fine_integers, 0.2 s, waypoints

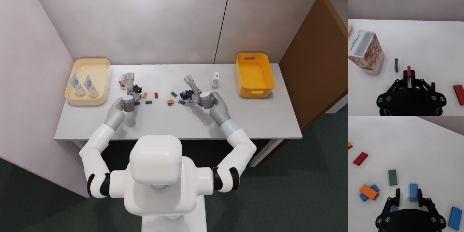R 629 -133 51, 67 42 -61, 53 -85 -1, 35. L 686 184 60, 86 -3 -51, -2 -100 2, 6. Camera -193 -46 1184, 50 -1 -87, -3 -100 -1
62864,-13323,5054,-25164,-7206,-12310,3494,68568,18378,6017,27061,-139,15396,624

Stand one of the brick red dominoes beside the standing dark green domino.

63008,-13954,4587,-25435,-6995,-12233,3496,69566,18363,5497,27228,-249,15647,0
